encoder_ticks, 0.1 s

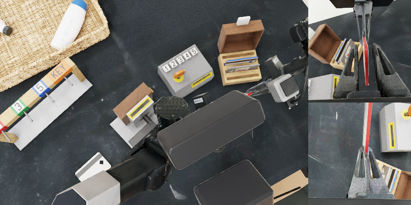R joints 1 63 -50 35 45 -87, 231 -206 147, 18 71 -68, 97 -3 23, 4. L joints -64 104 -66 -26 -15 45, 225 -143 184, 3 -97 -25, -97 3 -23, 23. Camera 199 76 817, 18 -10 -98, -49 -87 0
2061,2770,1477,2442,2559,1062,4,1321,3234,1296,1751,1879,2565,23

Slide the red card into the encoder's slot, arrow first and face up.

2062,2770,1477,2442,2559,1062,0,1321,3238,1294,1751,1879,2565,21
